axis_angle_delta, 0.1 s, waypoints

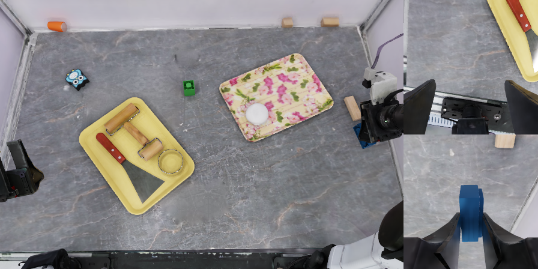R 335 -460 92, 35 7 -93, 25 -97 2, 24. L 191 344 242, 56 9 -82, 18 -98 1, 84. Camera 64 -39 817, 35 2 -94, 0 -100 -2

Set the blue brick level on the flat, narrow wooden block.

right position: 1.9 -0.1 0.6; rotation: 0.36 0.92 -0.18 2.1; gripper: 0.0
left position: 0.0 0.0 0.0; rotation: 0.99 -0.14 0.08 0.4; gripper: 8.5
